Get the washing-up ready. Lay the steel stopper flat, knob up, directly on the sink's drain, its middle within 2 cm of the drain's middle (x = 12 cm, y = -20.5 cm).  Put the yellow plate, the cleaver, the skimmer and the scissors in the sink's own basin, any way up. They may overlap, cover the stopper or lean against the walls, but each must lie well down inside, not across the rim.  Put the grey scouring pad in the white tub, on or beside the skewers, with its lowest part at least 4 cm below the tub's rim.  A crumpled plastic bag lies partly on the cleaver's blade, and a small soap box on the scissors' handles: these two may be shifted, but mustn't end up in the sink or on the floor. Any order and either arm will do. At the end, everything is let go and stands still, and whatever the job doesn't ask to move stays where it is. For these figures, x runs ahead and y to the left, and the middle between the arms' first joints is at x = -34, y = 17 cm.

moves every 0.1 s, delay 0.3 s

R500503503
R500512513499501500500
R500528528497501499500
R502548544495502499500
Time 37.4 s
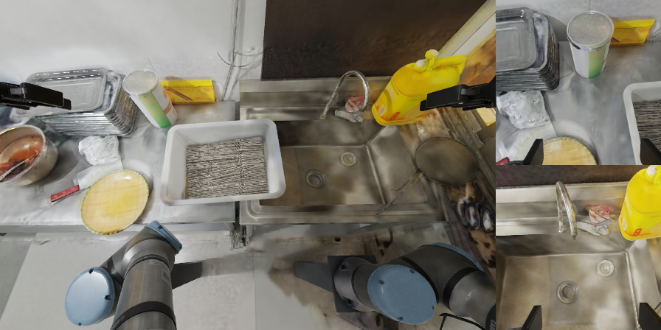C565 R605586325502587549600499498087 L392584325500587549600501499088

R506570558494502499500
R512593568492503499500
R521615571491504499500
R519595554493503499500
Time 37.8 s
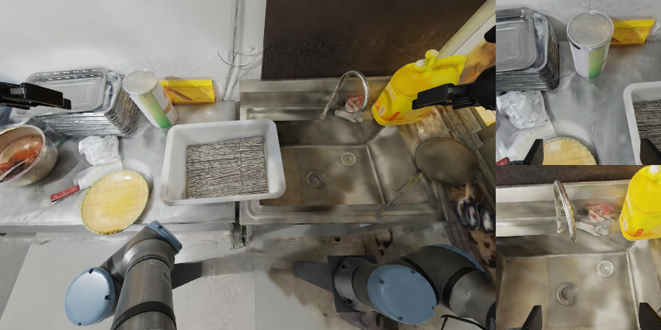C565 R605591331503588547600498497087 L392584325500587549600501499088

R526610549492503500500
R534625540491503500500
R529602529493503501500
R537619521492503501500
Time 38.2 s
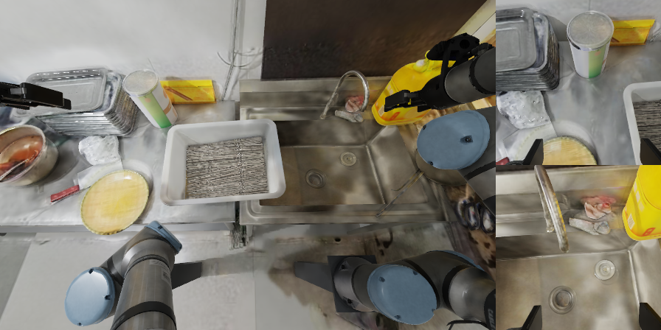C565 R609615347505591541600497494087 L392584325500587549600501499088

R542630509491504502500
R535605504493503501500
R539616493492503502500
R541619482492503502500
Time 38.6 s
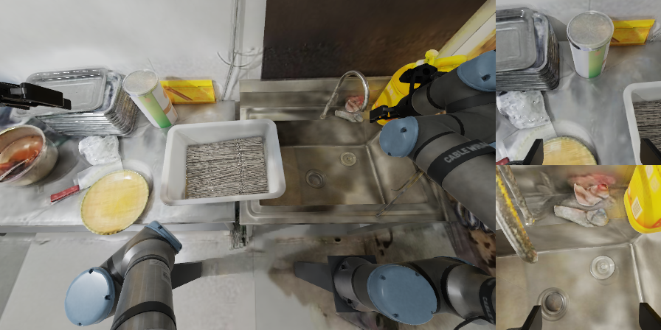C565 R616642356505594535600497492087 L392584325500587549600501499088

R532594482494503502500
R533597473494503502500
R531593466494503502500
R530590462494503503500
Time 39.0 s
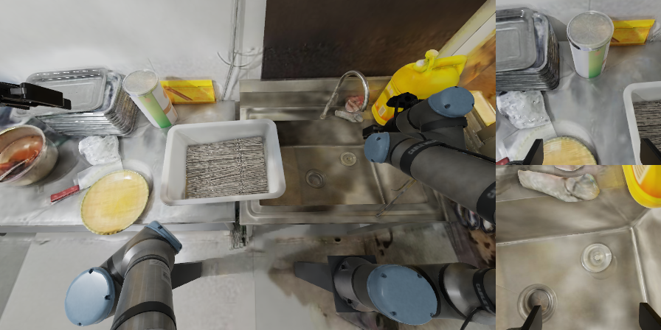C565 R625670355505596528599498489087 L392584325500587549600501499088

R526579462494503502500
R519560468496502502500
R512539478497501501500
R507523486
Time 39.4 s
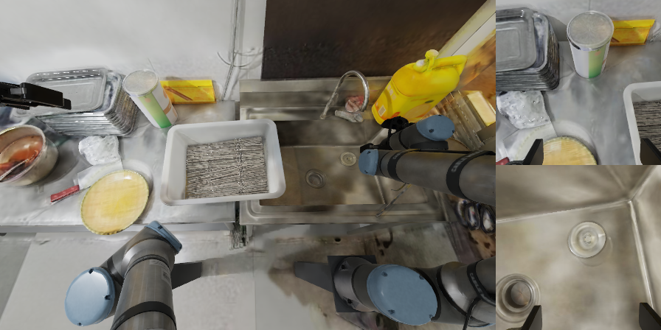C565 R633692348504597523599500486087 L392584325500587549600501499088

R503512493
R501506496
R500503498
R500502499
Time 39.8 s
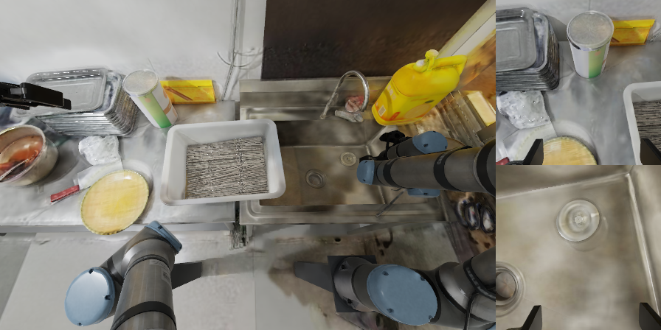C565 R637704342503598520599500485087 L392584325500587549600501499088

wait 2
R501506508
R502521529501496500500
R504544557501493500500
R504570581502489500500
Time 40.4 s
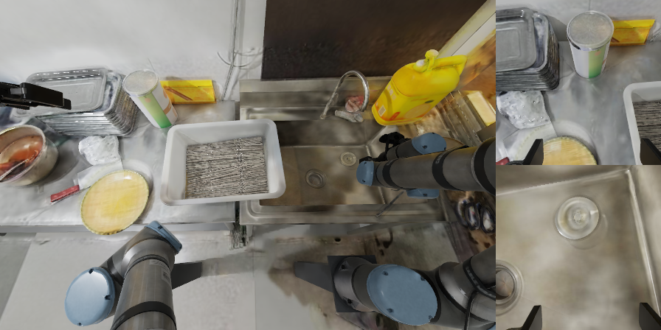C565 R637705341503598520599500485087 L392584325500587549600501499088

R504592592502487500500
R503578573502489500500
R502581565502490499500
R501567548501492499500
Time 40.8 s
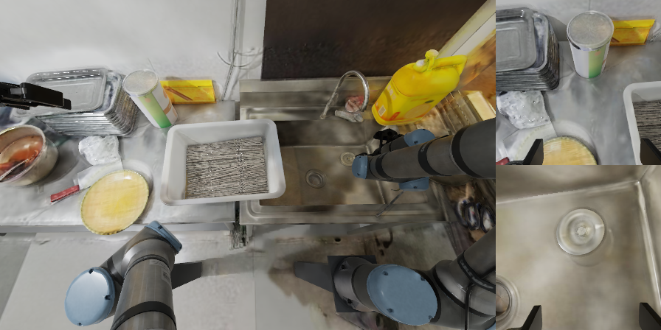C565 R638714353502598521599501490087 L392584325500587549600501499088

R500549533501494499500
R500532520501496500500
R499518511
R499509506
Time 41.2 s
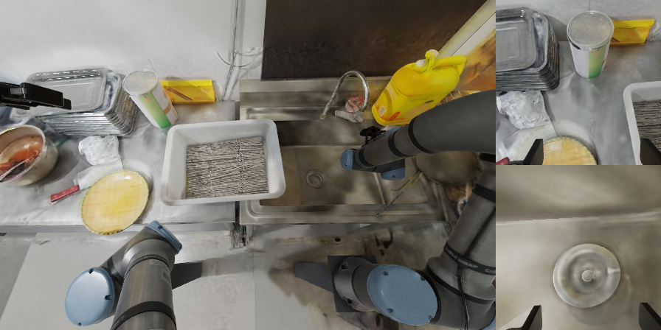C565 R639733369500598522600500498087 L392584325500587549600501499088

R500504503
R500501502
hold
hold
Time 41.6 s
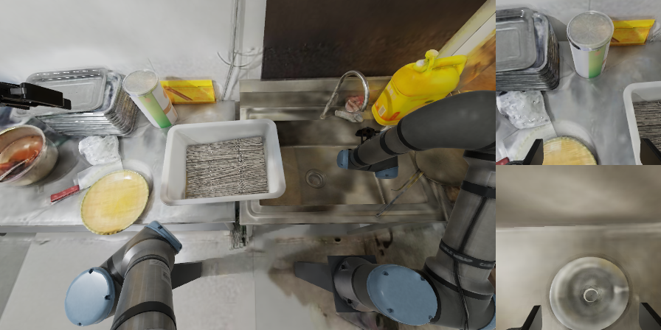C565 R638738373500597522600500501087 L392584325500587549600501499088

hold
R501505502500500500460
R502509503500500500460
R502513503500500500460
R502515503
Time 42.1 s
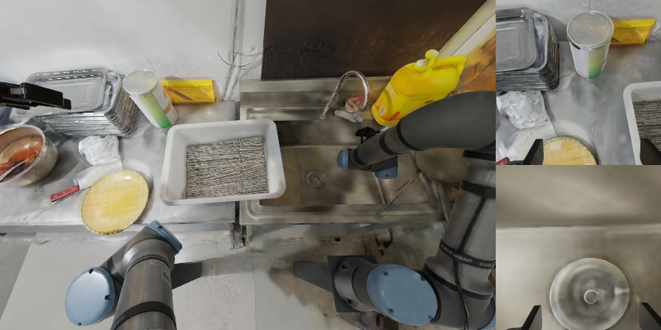C565 R638739373499597523600500501087 L392584325500587549600501499088

R502513502500500500466
R502512502500500500474
R501511502500500500487
R501510502500500500482
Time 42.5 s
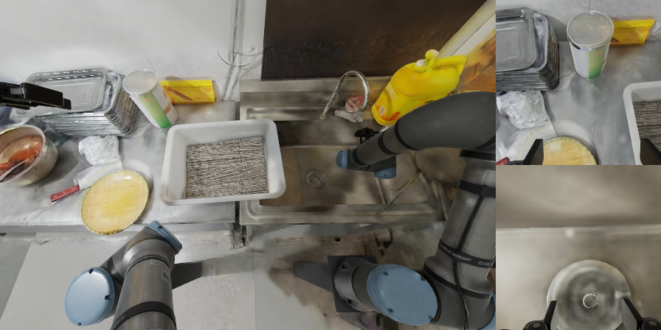C565 R639741373499597523600500501061 L392584325500587549600501499088

R500510502500500500487
R500508502500500500463
R500505501500500500464
R500503501500500500469
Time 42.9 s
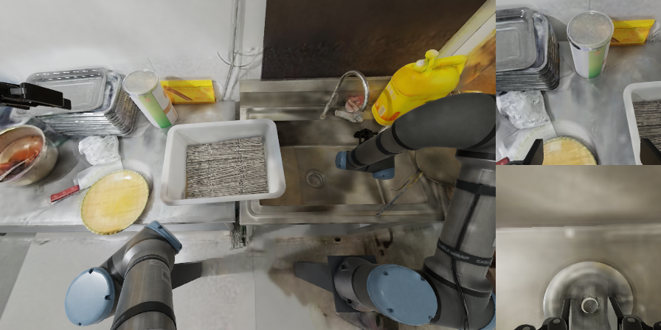C565 R639744374499597522600500501036 L392584325500587549600501499088

R500502501500500500470
R500501501500500500482
R500501500500500500486
R500501500500500500486
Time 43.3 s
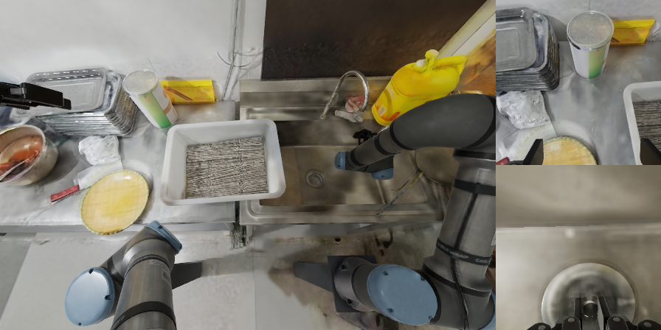C565 R639745374499597522600500501016 L392584325500587549600501499088

R500501499500500500486
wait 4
R500495499
R500489499
R500483499
R500479501
R500482501
R500487501
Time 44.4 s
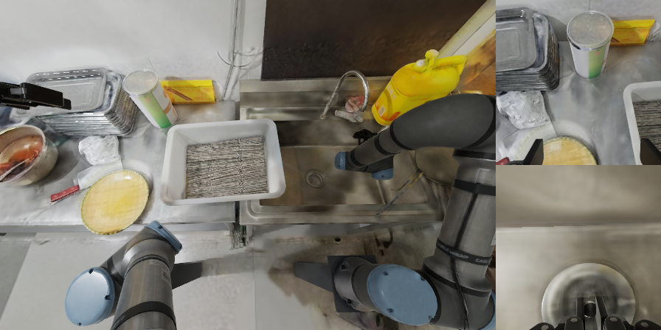C565 R639745374499597522600500501014 L392584325500587549600501499088

R500492501
R500495501
R500496502
R500497502
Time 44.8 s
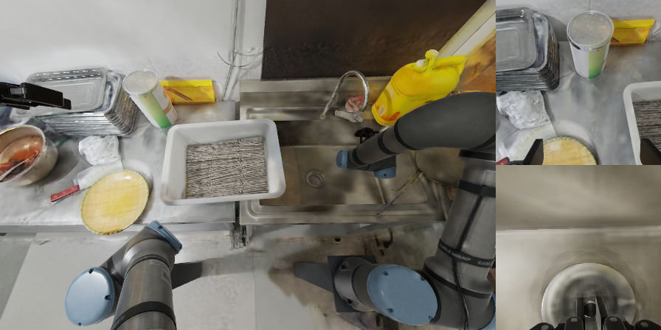C565 R639742374499597522600500501014 L392584325500587549600501499088

R500498501
hold
hold
hold
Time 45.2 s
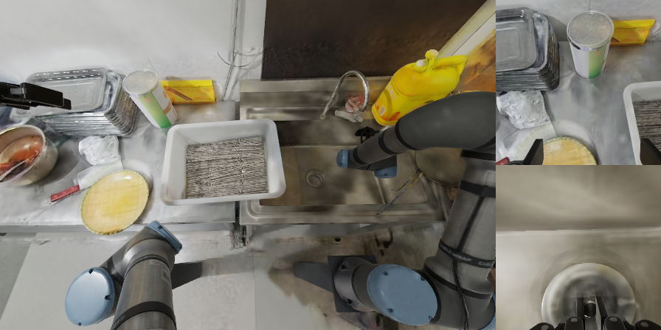C565 R639740374499597522600500501014 L392584325500587549600501499088

R498500500500498500490
R492501498499494499490
R484501495499488499490
R472502491498480499490
R462503486498473499490
R452504482498465499490
R445504477498459499490
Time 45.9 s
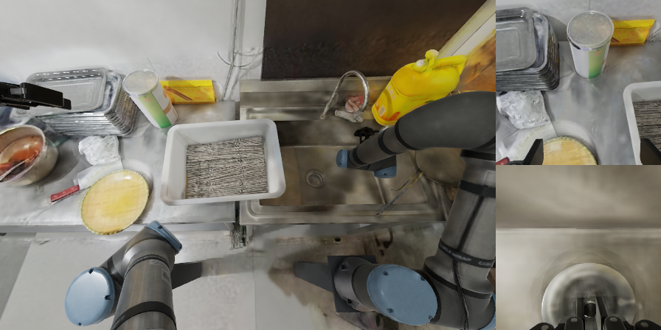C565 R638740374499598522600500505014 L392584325500587549600501499088

R439503473498454500490
R436503468498450500490
R434502465499448500490
R434502462500446501490
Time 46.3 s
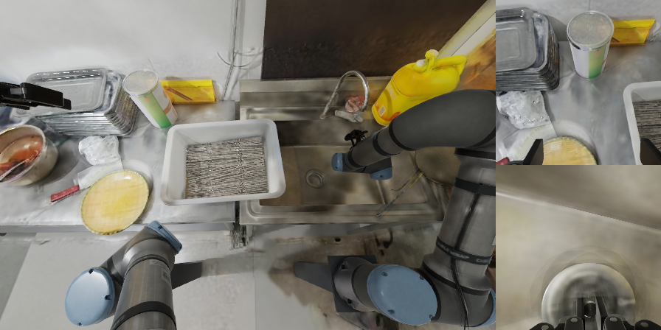C565 R627741369494598519595499532014 L392584325500587549600501499088

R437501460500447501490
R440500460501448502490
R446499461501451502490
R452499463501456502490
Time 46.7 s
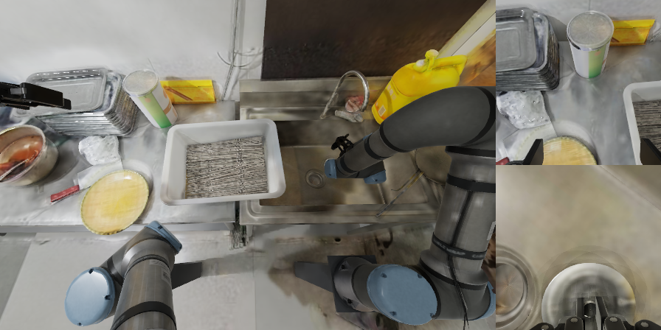C565 R611742361487598514573500568014 L392584325500587549600501499088

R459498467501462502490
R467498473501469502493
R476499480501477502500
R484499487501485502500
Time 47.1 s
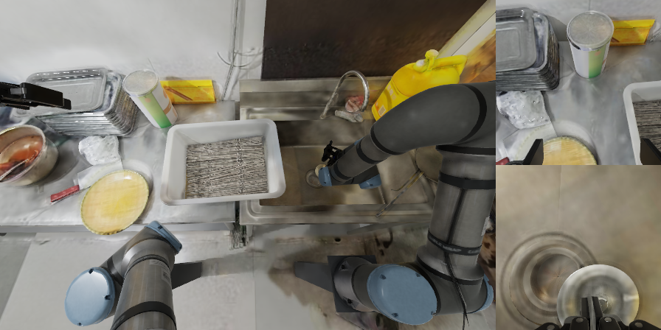C565 R598742352481598507540501592003 L392584325500587549600501499088

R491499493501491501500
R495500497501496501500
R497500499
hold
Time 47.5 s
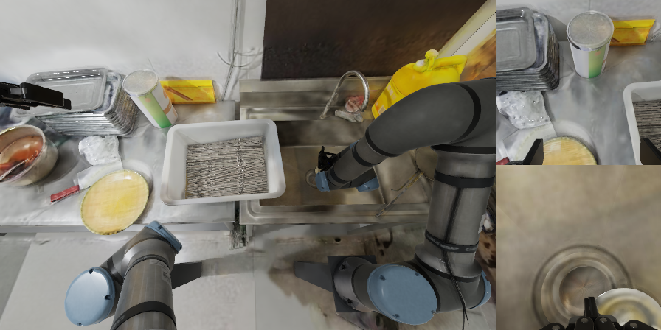C565 R592742347479598504520501598000 L392584325500587549600501499088

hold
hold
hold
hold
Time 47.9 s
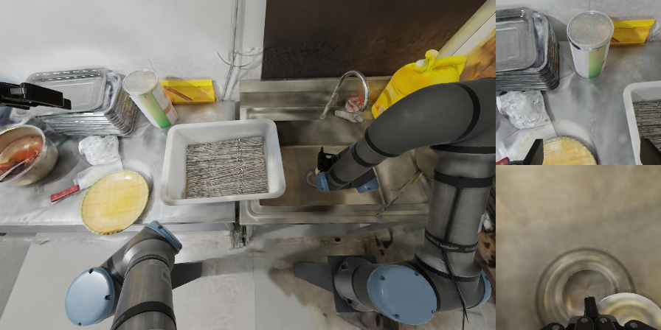C565 R591741346478597504517500599000 L392584325500587549600501499088

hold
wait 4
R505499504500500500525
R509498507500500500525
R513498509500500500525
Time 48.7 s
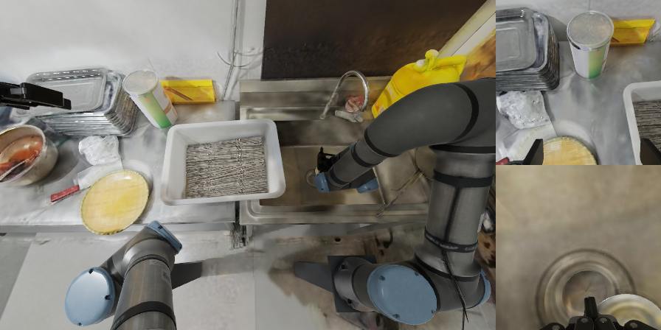C565 R591742346478597504517500599000 L392584325500587549600501499088

R514497511500500500525
R514497512500500500513
R513496512
R511497511
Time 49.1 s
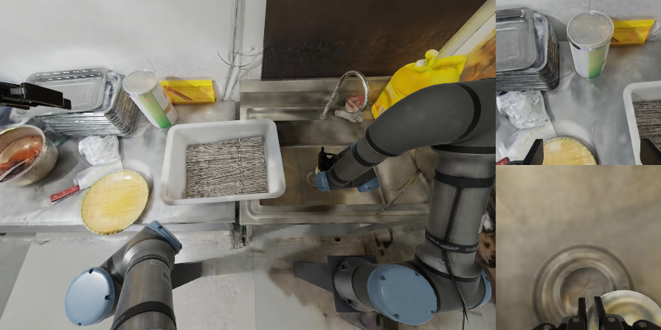C565 R592742346478597503517500599011 L392584325500587549600501499088

R510497510501499500525
R509497509501499500525
R509497509501499500525
R508497508500500500525
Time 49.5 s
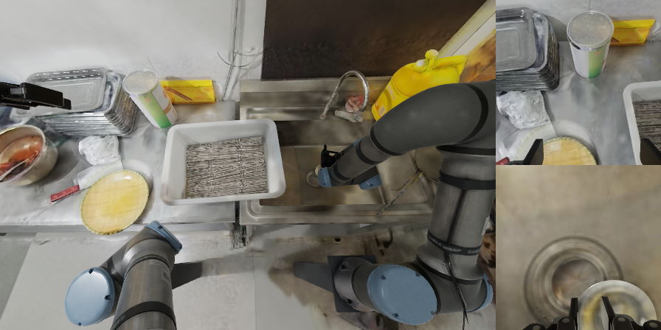C565 R595741349478597503517501599024 L392584325500587549600501499088

R508497508500500500513
R507497507
R506497507
R506497506
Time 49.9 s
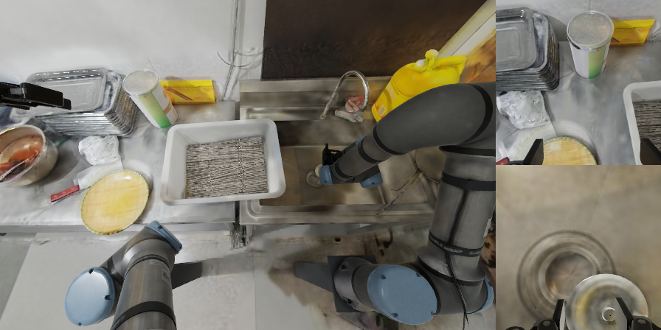C565 R597741350478597503517500599049 L392584325500587549600501499088

R505497506
R505497505
R504497505
R504497505
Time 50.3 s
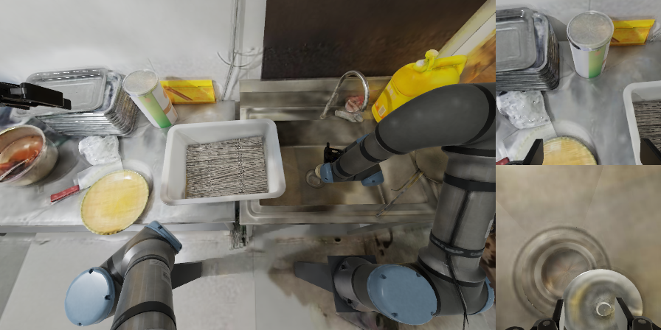C565 R599741352478597503517501599050 L392584325500587549600501499088

R504498505
R504498505
R504498505
R504498504
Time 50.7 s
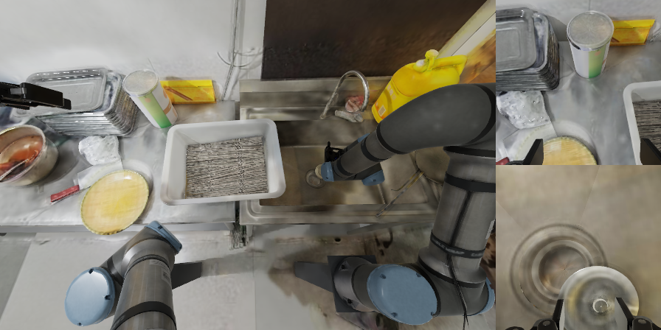C565 R600741353478597503517501599050 L392584325500587549600501499088

R504498504
R504498504
R503498504
R503498504
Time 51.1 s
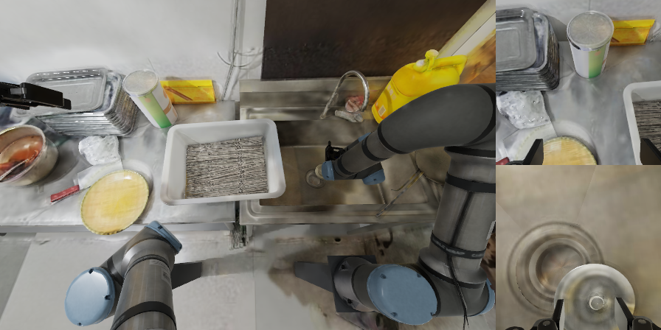C565 R601741353478597503517501599050 L392584325500587549600501499088

R503498504
R502498503
R501498503
R501498502
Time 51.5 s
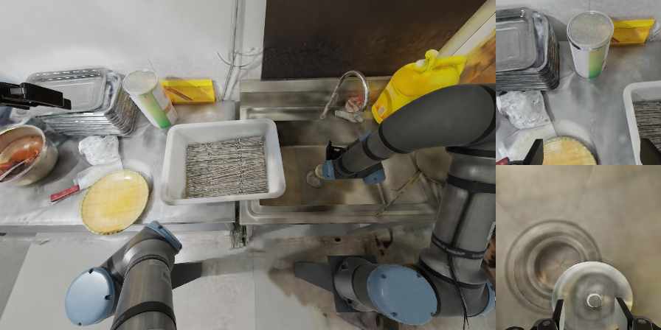C565 R601741354478597503517501599050 L392584325500587549600501499088

R501498502
R501498502
R500498502
R500498502
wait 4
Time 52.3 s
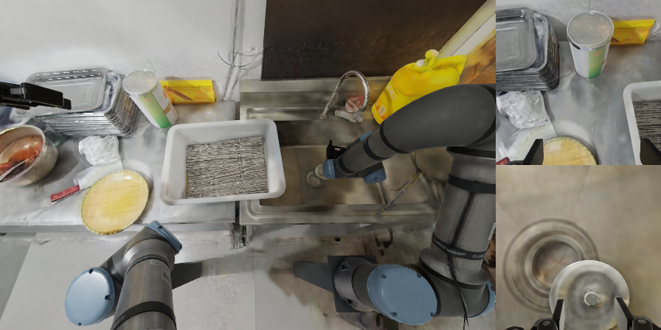C565 R602740355478597503517501599050 L392584325500587549600501499088

R500505500500500500490
R499509501500500500490
R499513501500500500490
R499516501
R499516501
R499514501
R499513501500500500495
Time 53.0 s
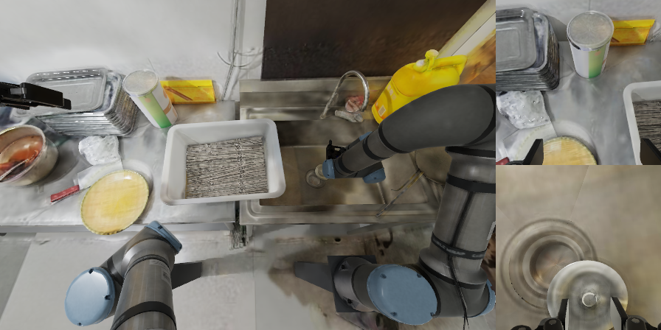C565 R602741355478597503517500599041 L392584325500587549600501499088

R498512500500500500495
R498509500500500500495
R498509499500500500490
R498508499500500500494
